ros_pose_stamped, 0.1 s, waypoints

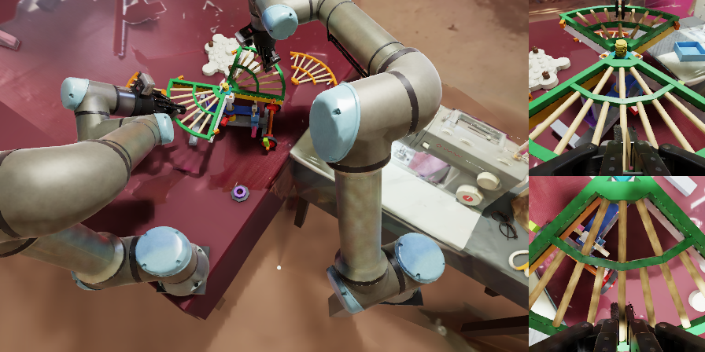R 614 68 209, 5 -4 -100, 84 54 2, 8. L 443 329 193, 42 -61 -67, -84 -55 -3, 8. Camera -198 44 975, 47 3 -88, 3 -100 -1
right_pose: {position: {x: 0.6136, y: 0.0682, z: 0.2086}, orientation: {x: 0.477, y: 0.878, z: -0.007, w: 0.031}}
right_gripper: {position: 0.0083}
left_pose: {position: {x: 0.4429, y: 0.3295, z: 0.1934}, orientation: {x: 0.802, y: -0.441, z: 0.361, w: 0.182}}
left_gripper: {position: 0.0079}

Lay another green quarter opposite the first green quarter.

right_pose: {position: {x: 0.6139, y: 0.0675, z: 0.2087}, orientation: {x: 0.477, y: 0.878, z: -0.006, w: 0.032}}
right_gripper: {position: 0.0000}
left_pose: {position: {x: 0.4430, y: 0.3297, z: 0.1930}, orientation: {x: 0.801, y: -0.440, z: 0.363, w: 0.182}}
left_gripper: {position: 0.0004}
